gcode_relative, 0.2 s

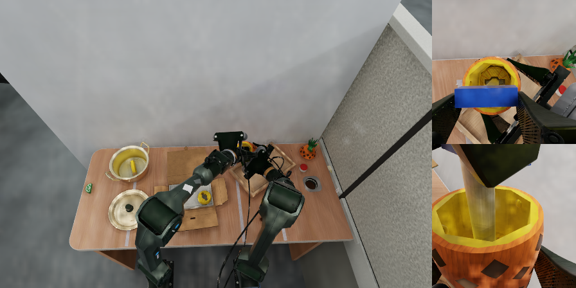R 436 -192 104, 83 45 -34, 56 -62 56, 82. L 395 -146 180, 60 -42 -69, -22 -91 36, 56. Camera -122 -37 1001, 56 -2 -83, -3 -100 0

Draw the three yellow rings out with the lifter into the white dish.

T1 G91 G1 X0.1 Y0.4 Z0.1 A-0.1 B0.0 C0.2 S60.0
T2 G91 G1 X-0.3 Y0.0 Z-0.1 A0.0 B0.0 C0.0 S40.3
